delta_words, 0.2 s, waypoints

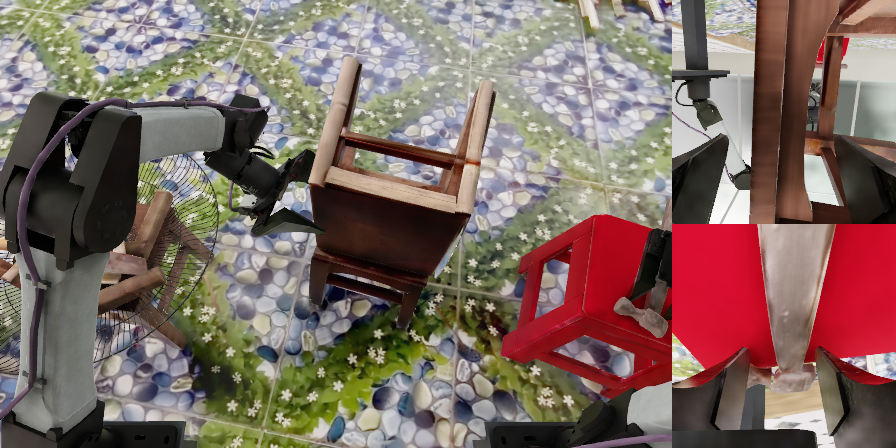R 518 646 206, 5 100 2, 86 -4 -50, 55. L -18 586 349, 77 58 -26, 30 3 95, 87. Camera 975, 0 88 48, 100 0 0

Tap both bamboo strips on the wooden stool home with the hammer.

R right 8 down 9 away 7 tipaway 2 tipright 2 close 1 L right 9 down 10 away 5 tipaway 2 ccw 1 tipright 1
